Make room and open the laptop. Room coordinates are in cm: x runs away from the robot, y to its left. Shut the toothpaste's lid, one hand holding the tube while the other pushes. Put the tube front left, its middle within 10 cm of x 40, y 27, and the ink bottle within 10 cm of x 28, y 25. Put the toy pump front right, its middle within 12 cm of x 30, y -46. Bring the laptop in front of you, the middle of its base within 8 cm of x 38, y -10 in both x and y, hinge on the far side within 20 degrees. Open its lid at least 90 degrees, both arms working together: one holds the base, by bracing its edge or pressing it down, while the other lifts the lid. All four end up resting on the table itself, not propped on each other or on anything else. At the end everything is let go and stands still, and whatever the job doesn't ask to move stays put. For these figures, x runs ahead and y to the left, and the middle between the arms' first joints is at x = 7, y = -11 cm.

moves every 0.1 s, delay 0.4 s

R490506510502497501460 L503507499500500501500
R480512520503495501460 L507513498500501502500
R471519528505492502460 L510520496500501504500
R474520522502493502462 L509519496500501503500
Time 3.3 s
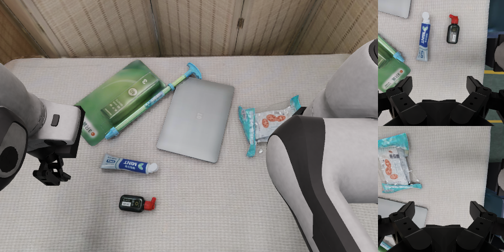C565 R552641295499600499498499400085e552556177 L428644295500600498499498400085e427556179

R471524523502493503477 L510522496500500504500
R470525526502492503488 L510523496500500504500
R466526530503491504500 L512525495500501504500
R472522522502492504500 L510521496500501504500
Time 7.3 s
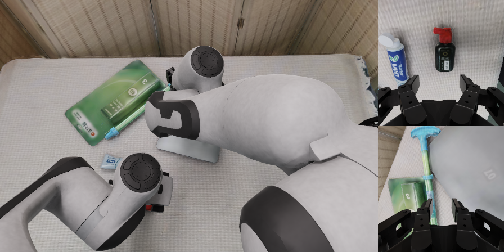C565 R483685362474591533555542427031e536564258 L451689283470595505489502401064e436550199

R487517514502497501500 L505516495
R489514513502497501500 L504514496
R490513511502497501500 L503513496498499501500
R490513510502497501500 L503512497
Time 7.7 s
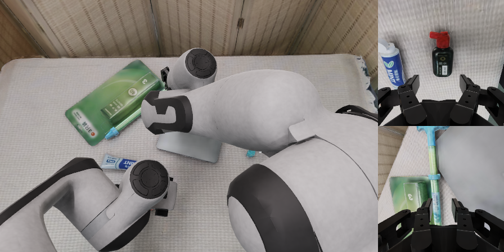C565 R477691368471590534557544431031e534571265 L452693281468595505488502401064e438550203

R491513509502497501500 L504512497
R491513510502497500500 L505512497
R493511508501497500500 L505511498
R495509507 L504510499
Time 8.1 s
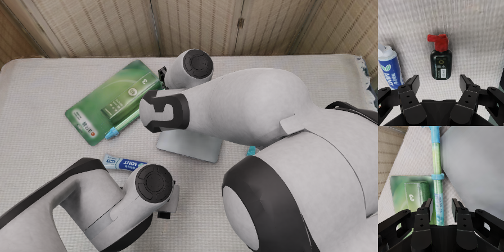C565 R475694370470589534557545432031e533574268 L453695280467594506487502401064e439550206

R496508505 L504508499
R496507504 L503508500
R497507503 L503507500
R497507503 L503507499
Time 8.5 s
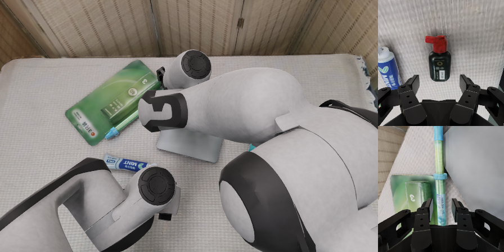C565 R474696371469589535558546433031e533576269 L453696279466594506487501401064e439549207

R497507503 L504507499
R497507503 L504507499
R497507503 L504507499
R497506503 L503507499
R498505503 L503507499
R499502502 L503507499
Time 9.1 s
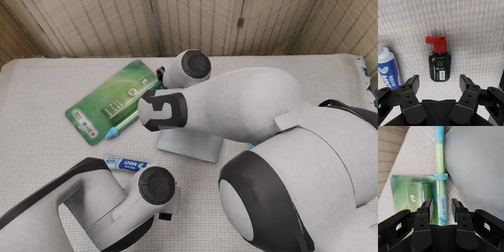C565 R473696372469589535558546433031e532576270 L453696279466594506488501401064e439549208

L503506500
L503505500
R501498500 L502505500
R501498499 L502505500
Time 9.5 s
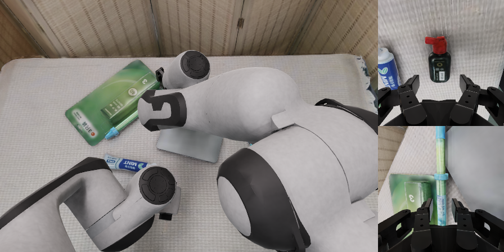C565 R473698372469589534559546434031e532577271 L453697279466594505488501401064e439549208

R501498499 L502505500
R501498499 L502505499
R501499499 L502505499
R501499499 L502505499
R501499499 L502505500
R501499499 L502505500
R501499499 L501504500
R501499499 L501503500
R501499499 L501503500
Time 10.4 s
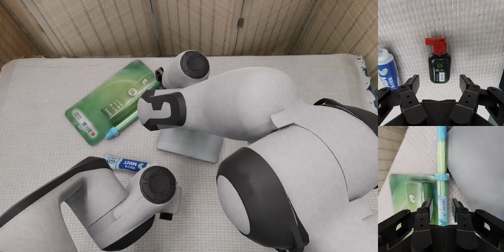C565 R472698373469589534559546434031e532578271 L454697279466594505488501401064e439549209

R501499499 L501502500
R501499499 L501502500
R501499499 L501502500
R501499499 L501502500
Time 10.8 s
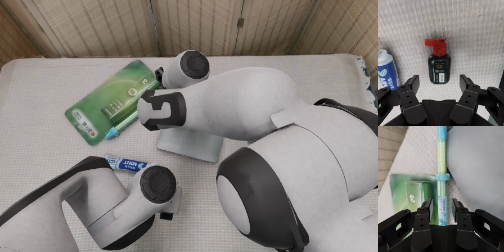C565 R472698373469588535559547434031e532578271 L454698279466594504488500401064e439549210

R501499499 L501503500
R501499498 L501502500
R501499498 L501502500
R501499498
R501499498
R501499498
R501499498
R495510500 L496511500
R491519502500498500500 L493518501
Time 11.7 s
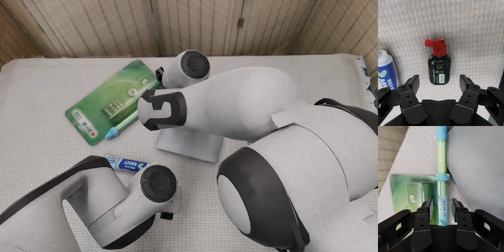C565 R472698373469588535559547434031e532578271 L454698279466594504488500401064e439549211

R488525503 L492523500
R487528507 L493525497498500499500
R488527511 L495524497
R488523514 L496520498
R489520515 L498516499
R489517514 L498512500
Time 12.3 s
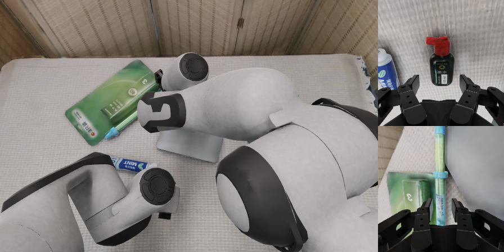C565 R471700372468589534560546435031e532579272 L452702280465594506487502401064e439549217

R490513512 L499508500
R490513511 L498507501
R490513511 L496507501
R490514511 L495508501
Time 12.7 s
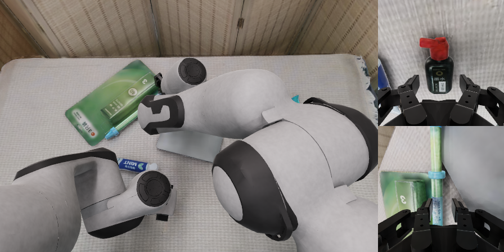C565 R470706373468589533560546434031e531583275 L450708280466594505487501401064e437550228

R491513511 L495507500
R492511510 L495505500
R493510509 L496503500
R494508508 L496501501
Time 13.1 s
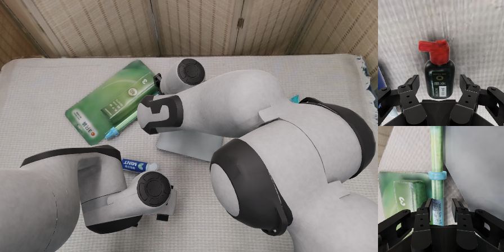C565 R469708374468589533560546434031e530585276 L450710280467594505487501401064e435551233

R495508508 L495500501
R495507508 L495500501
R495507508 L495500501
R495507508 L495500501
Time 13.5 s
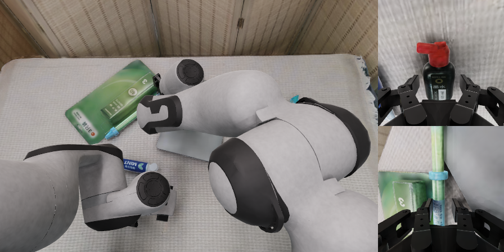C565 R468709374468589533560546435031e530586277 L450711280467594504487500401064e434552236

R495508508 L495500501
R495508508 L495500500
R495507507 L495500500
R496506506 L497500500
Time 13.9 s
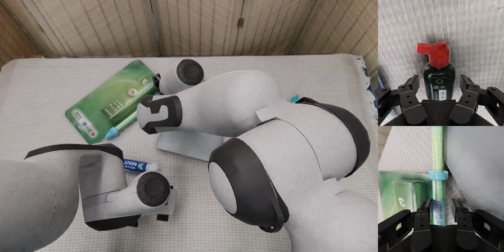C565 R468709374467589533560546435031e530586277 L450711280467594505487500401064e434552236

R497505506 L498500499
R498505505 L498500499
R498505505 L498500499
R498505505 L498499500
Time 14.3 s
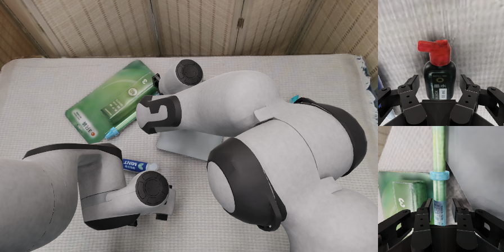C565 R467709375467588533560547435031e529587278 L449711280467594504488500401064e434552236

R498505505 L498499500
R498505505 L498499500
R498504505 L498499500
R498503503 L498499500
R498501502 L498499500
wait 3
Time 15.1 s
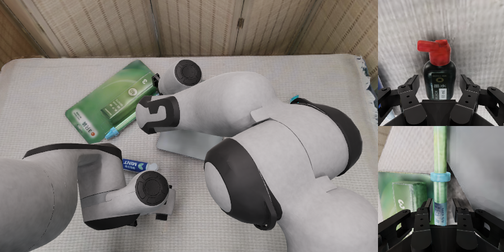C565 R467711376468588534560547435031e529588278 L449712280467594504488500401064e434552237

hold
hold
hold
hold
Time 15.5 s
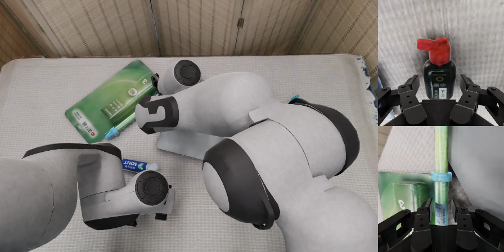C565 R467711376468588534560547435031e528589278 L449712280467594504488500401064e434552237

hold
hold
hold
R500500500500500500469 L500500500500500500460
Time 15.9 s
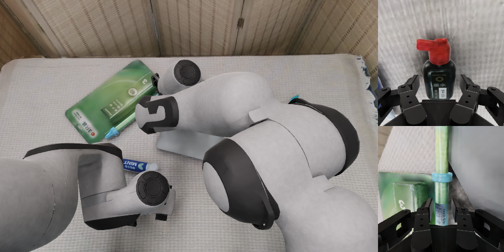C565 R467711376468588534560547436031e528589278 L449712280466594504488500401064e434552236

R500500500500500500469 L500500499500500500460
R500500500500500500470 L500500499500500500460
R501501499500500500481 L500500500500500500460
R501500499500500500481 L500500499500500500460
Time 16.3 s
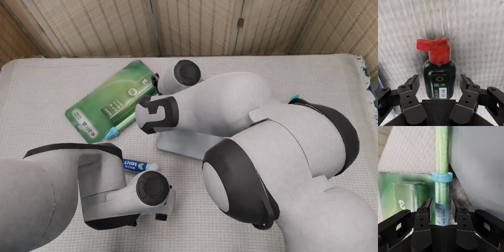C565 R467711376468588534560547436030e528589278 L449712280466594504487500401063e434552237

R501500499500500500481 L500500499500500500460
R501500499 L500500499500500500460
R501500499
R501500499
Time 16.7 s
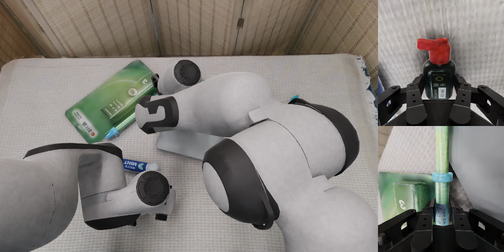C565 R467711376468588534560547436019e528589278 L449711280466594504487500401045e434552236

R501500499
R501500499
R501493499 L500492499
R501485499 L500484499
R504468496 L503468500
R507452492 L504453501503501502490
R512438486 L503438502506502503490
R517431479 L502429503509503504490
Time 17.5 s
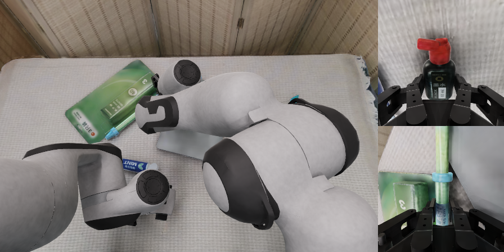C565 R467711376468588534561547436019e528588278 L449711280467594502488498401045e434552235

R517447478497500499490 L497443504510502504490
R514466479496500499490 L493462503509501503490
R510485481496500500490 L490482501506500501490
R507497484496501500490 L489495499
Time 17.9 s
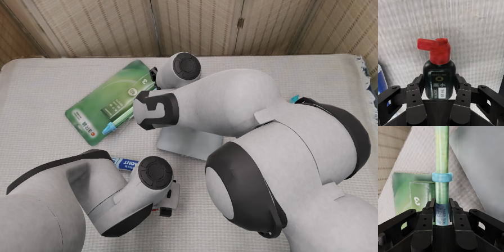C565 R467700378467587537560549437019e529584275 L454702279469595496489492401045e438550221

R505500487497501500490 L491500499
R504498490 L493499500
R503496492 L495499501
R502495493 L495499501
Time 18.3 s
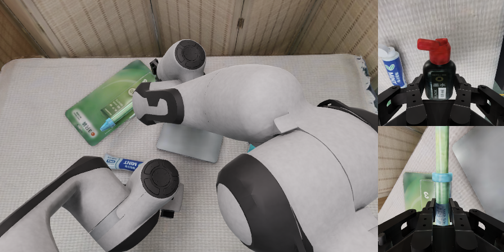C565 R469690375468588536561548437019e532575269 L455690280466594504486499401045e438550201

R502494493 L495499501
R502494493 L495499501
R502494493 L495499501
R502494493 L495499501
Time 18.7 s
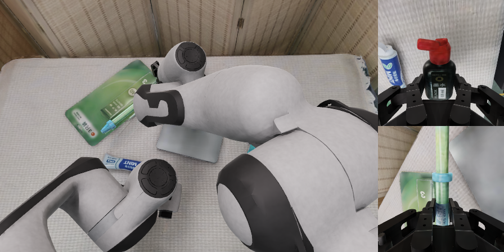C565 R470691374469588536560547436019e532575269 L454691279466594503487498401045e438550201

R502494493 L496498501
R502494493 L496498502
R502495493 L497497503
R502496494 L497497503
R501498496 L498497503
R501500498 L498497503
L498497503
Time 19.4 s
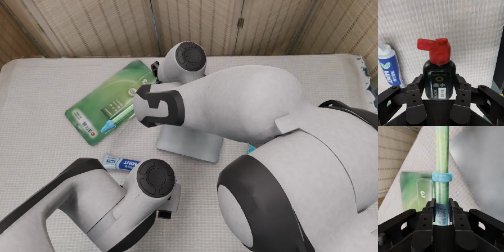C565 R470690374469588536560547436019e532575268 L453691279466594502488498401045e438550201

L498497503
L498497503
L497497502
L497498502
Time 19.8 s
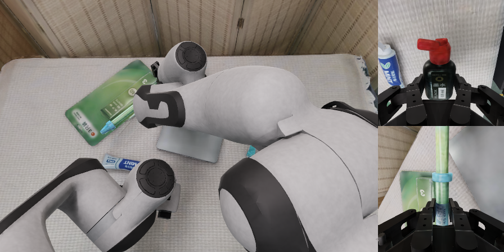C565 R470689372469588535560547435019e532574267 L453691279466594502488498401045e438550200

L498499501
hold
hold
hold
hold
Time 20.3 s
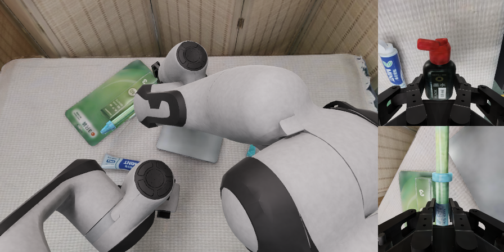C565 R471689372469588535560547435019e533573268 L453690279466594504487500401045e438550199

R514499496499500500490 L494501501500497500490
R528497491498501499490 L488501502500495500490
R541496486498502499490 L482501503500492500490
R537495486 L485500503500493500490
R538493482499501498490 L484500503500492500490
R539492480499501498490 L484499503500492501490
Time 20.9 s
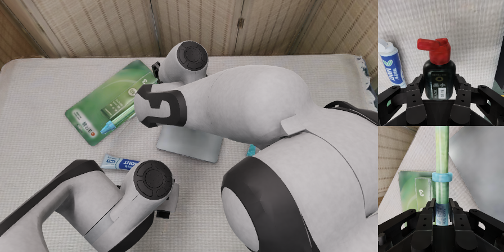C565 R472690372469589534559546434019e533573267 L452690279466594504488500401045e438550199

R542492479498502498490 L482499504500491501490
R534493482 L485499503501492501490
R536494482499501498490 L483499502501491501490
R537494481499501498490 L482499502501491501490
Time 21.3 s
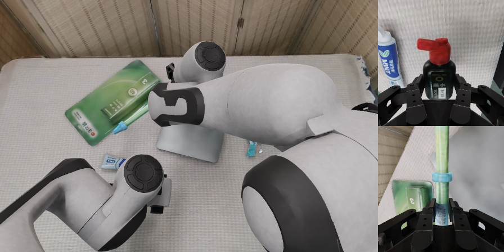C565 R482689370470590533558545432019e538570266 L448690280466594502494500400045e438550199

R541494478499501498490 L480499502501490501490
R534494482 L484499501500491502490
R535494480499501499490 L483500501500491502490
R536493479499501499490 L482500501500490502490
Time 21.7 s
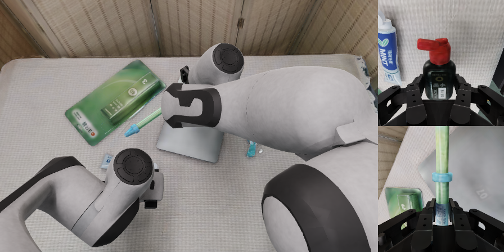C565 R494688365473591532556542429019e543565261 L444690281467594499502499400045e438550200

R540493477499501498490 L480500501500489502490
R533494481 L483500501500491502490
R534494479499501498490 L482500500500491502490
R535494477 L482500500500491503490
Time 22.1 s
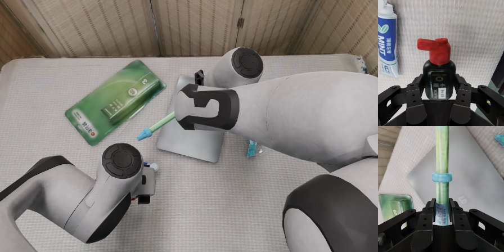C565 R505687361475592531555540427019e546562257 L439690282468595497509500400045e439550200

R539494474499501499490 L479500500500490503490
R532494479 L482500500500492503490
R533493477499500498490 L481500500500491503490
R533493476500500498490 L480500500499491503490
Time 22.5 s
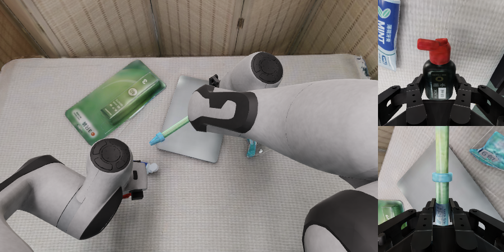C565 R516687355477592530554538425019e549559252 L435690282469595494517500401045e439550201

R536493473500501499490 L478500499499490504490
R530494477 L481500499499492504490
R531494475500500499490 L480501498499492504490
R532494474500500498490 L480501498499491503490
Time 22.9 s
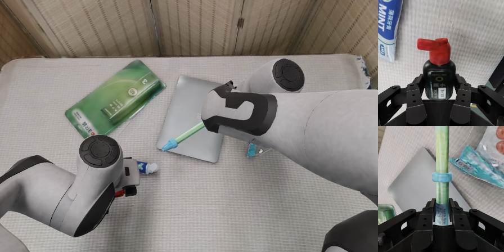C565 R526686349478593529553536423019e551556246 L430691282470595492524500403045e439550202

R535494471 L478502497499490503490
R529494476 L481501498498492503490
R530494474500500499490 L481502497498492503490
R531494473 L480502497498491504490
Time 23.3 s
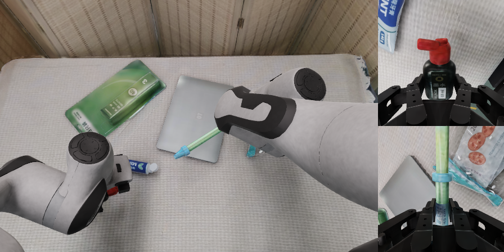C565 R536686342479594528552535422019e552554241 L426690282470595490532500405045e439550202

R535494470500501499490 L478503496498490504490
R529494475 L482503496498491503490e491497513
R530494474 L482503495498491503490e490497514
R530494472 L482504495497491502490
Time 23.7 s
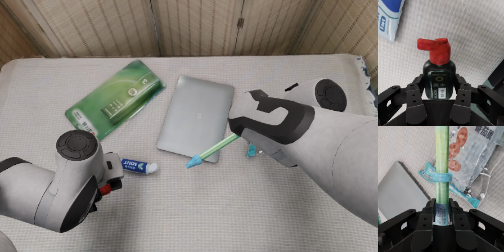C565 R545686335480594527551534421019e551552235 L421690282471595488539500408045e439550203

R534494468501500499490 L481505494497490502490
R528494474 L485505495497492503490
R529494473 L483506494497492503490
R530494473 L482507492497491503490
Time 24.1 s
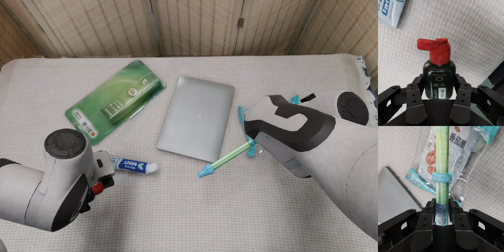C565 R554686327481595527550532420019e551550230 L416690281472595487546501411045e439550204

R534494469501500499490 L479507491496490502490
R528494475 L482507493496491502490
R528496475 L482507493497491502490
R529497474 L482507492497491502490
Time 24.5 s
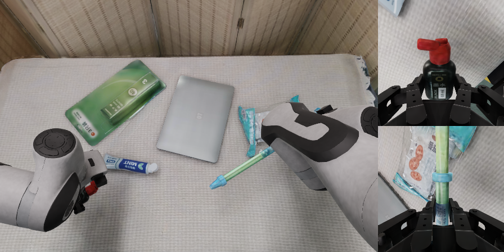C565 R562686320482595526550531419019e550549225 L412690280473595485551501414045e438550204

R534499470 L480508490496490502490
R528499476 L483508492496492502490
R529502477501500499490 L483510492496491502490
R530506478 L482513492496491502490
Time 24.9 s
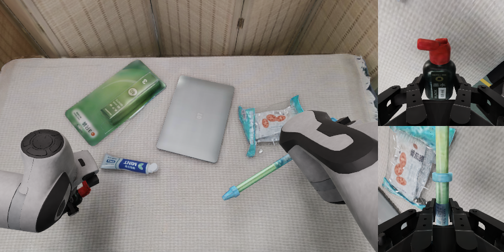C565 R571687311483595526549531418019e550549220 L407691278474595483558501419045e438550204

R534510476 L481515491496490502490
R528508481 L485515493497492501490
R528515483 L485517494497491500490
R528523485 L484518494498491500490
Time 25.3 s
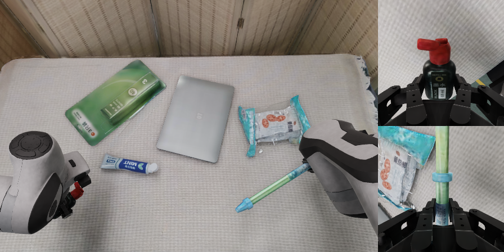C565 R580688303483595525549530418019e550548217 L403691276475595481564501423045e438549205

R530530485 L481519493498490501490
R528538489 L484528494497492501490
R523541494 L489535496497494500490
R518539501 L495539498497495499490
